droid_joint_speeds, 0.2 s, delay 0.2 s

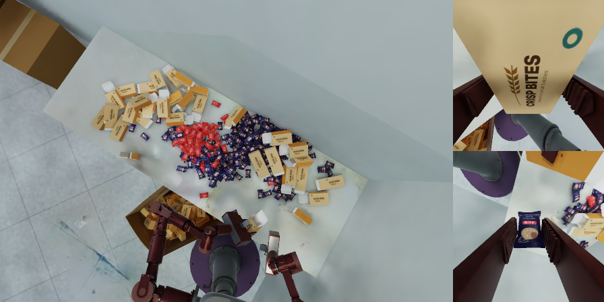R joints 86 98 119 92 -17 65 -62, 326 -120 294, 2 -17 -99, 99 17 -1, 29. L joints 5 78 -32 -117 -68 81 -57, 360 -12 206, 8 -67 -74, -59 -63 50, 67. Camera 585 188 1441, 10 3 -99, 29 -96 0

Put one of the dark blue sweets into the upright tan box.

[0.00, 0.00, 0.00, 0.00, 0.00, 0.00, 0.00, 0.73, 0.43, -0.10, 0.33, 0.12, 0.53, -0.90, 0.78, 0.31]
